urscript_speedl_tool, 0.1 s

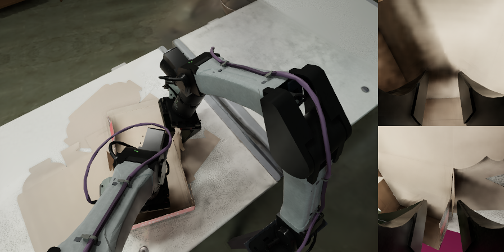R -39 622 284, -36 93 -10, 89 37 25, 43. L -78 666 136, -17 99 -2, -19 -1 98, 43. Camera 685, 0 89 46, 100 0 0

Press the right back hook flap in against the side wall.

speedl(in_tool([0.000, 0.000, 0.000, 0.00, 0.00, 0.00]), a=5) # right
rq_move(128) # right
speedl(in_tool([0.000, 0.000, 0.000, -0.01, 0.00, 0.03]), a=5) # left
rq_move(128) # left
